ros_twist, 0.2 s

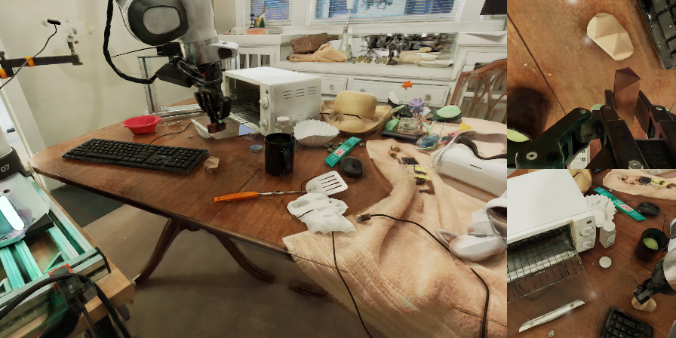R 465 -124 124, 16 0 -99, 10 99 2, 21. Camera 12 -657 353, 66 59 -47, 66 -75 -2

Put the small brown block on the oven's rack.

twist: {linear: {x: 0.072, y: 0.066, z: 0.005}, angular: {x: -0.01, y: 0.02, z: 0.04}}
gripper: {position: 0.000}
